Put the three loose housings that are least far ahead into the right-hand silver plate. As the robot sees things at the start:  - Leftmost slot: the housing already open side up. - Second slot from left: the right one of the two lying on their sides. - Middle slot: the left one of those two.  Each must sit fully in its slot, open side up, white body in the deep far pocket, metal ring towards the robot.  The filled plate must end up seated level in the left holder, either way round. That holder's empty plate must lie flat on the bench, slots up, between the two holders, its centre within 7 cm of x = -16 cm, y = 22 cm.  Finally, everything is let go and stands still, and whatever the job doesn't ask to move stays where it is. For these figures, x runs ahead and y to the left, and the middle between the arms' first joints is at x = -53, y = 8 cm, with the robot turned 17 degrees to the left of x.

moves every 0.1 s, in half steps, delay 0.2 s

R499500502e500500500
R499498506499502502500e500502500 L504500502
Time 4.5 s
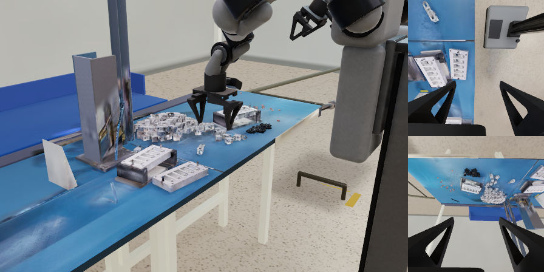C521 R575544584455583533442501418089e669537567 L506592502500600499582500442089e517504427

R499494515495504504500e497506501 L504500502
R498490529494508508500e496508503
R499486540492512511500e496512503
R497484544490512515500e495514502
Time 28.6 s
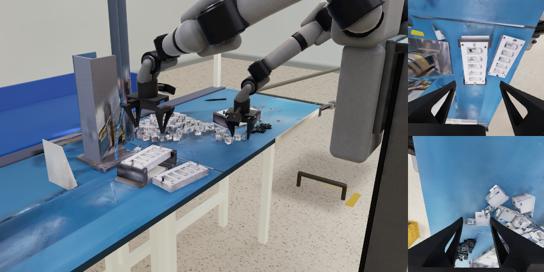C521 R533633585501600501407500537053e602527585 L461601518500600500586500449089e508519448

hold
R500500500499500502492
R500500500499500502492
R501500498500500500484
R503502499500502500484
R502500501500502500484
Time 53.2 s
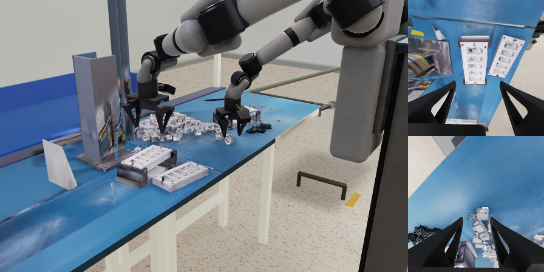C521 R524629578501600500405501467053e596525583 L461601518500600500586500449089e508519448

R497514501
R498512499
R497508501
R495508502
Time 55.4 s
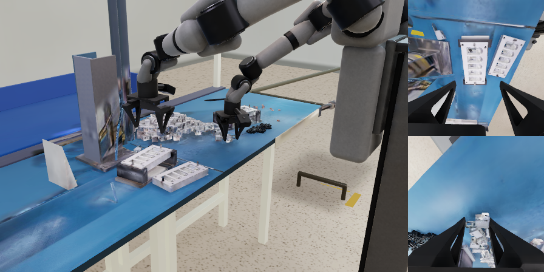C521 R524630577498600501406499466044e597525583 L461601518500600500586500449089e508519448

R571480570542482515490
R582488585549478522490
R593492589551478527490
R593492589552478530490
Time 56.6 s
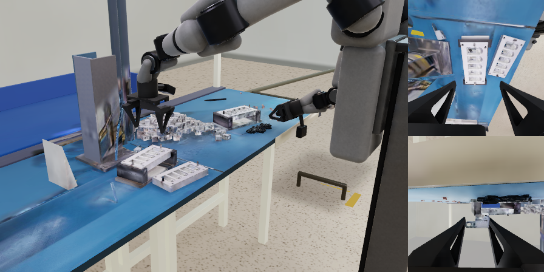C521 R569623620434542562432500427043e626524586 L461601518500600500586500449089e508519448

R521524502506492510490
R516522500
R501510494
R496500500
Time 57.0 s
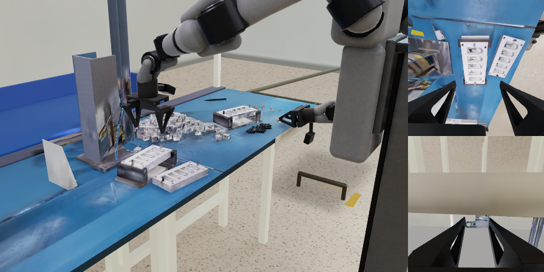C521 R578628625426529561437501423044e630538583 L461601518500600500586500449089e508519448

R498498504
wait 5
R502504501
R500508500
R501512498
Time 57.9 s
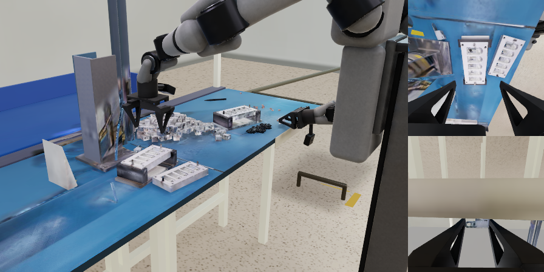C521 R577628624425529560437501422044e629539583 L461601518500600500586500449089e508519448

R501512498
R500510500
R500510500
R501512498
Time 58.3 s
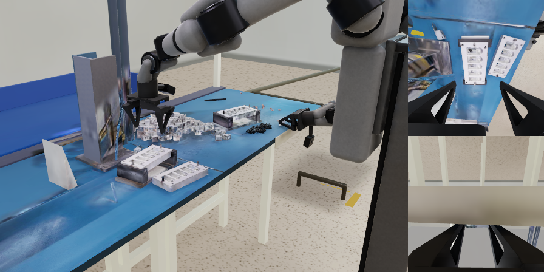C521 R577630624425529560437500422044e629541582 L461601518500600500586500449089e508519448

R501510498
R504508497
R500500500500500500490
hold
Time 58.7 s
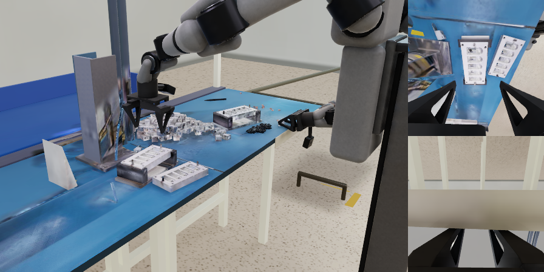C521 R577631625425528560437500422044e629542582 L461601518500600500586500449089e508519448

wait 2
R500502500500500500515
R500502500500500500515
R501502498500500500511
hold
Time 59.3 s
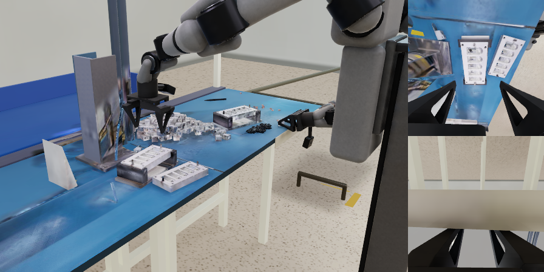C521 R577631625425528560437501422055e629542582 L461601518500600500586500449089e508519448

hold
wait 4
R500498500497500496500
R500494500495500493500
R500492500484500480500
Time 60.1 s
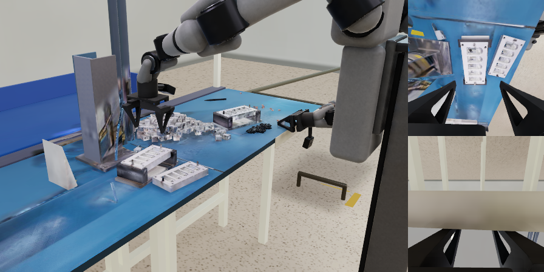C521 R577631625425528560438500422056e629541582 L461601518500600500586500449089e508519448

R503486511478502470500
R505476516469502456500
R504472518463502446500
R500464518460502444500
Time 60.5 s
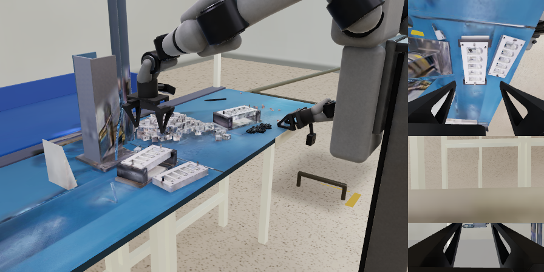C521 R577632622431549553438499421056e630530585 L461601518500600500586500449089e508519448

R497464514457500445500
R497468505455500444500
R493470505455500444500
R483472502459498453500
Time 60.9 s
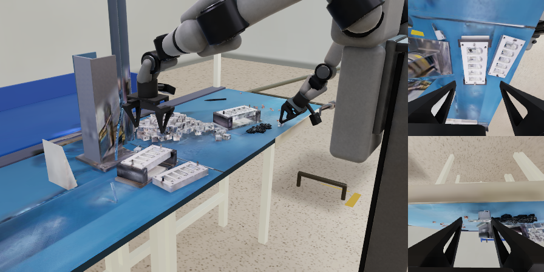C521 R580629623462587532437501423056e628510586 L461601518500600500586500449089e508519448

R483478498465498459500
R490488493475498471500
R492494489483500482500
R498506490490500490500
